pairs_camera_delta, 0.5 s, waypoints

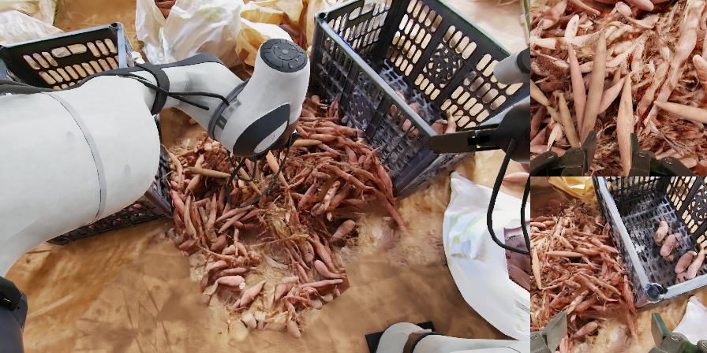R 314 -61 472, -8 -6 99, 98 -16 7, 88. L 10 -52 730, -4 33 94, 91 -38 17, 38. Camera 801, -3 -42 -91

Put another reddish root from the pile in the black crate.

L: position x=+7 y=+2 z=+24 rotation rx=+0.7 ry=+0.5 rz=-0.4 grip=-1
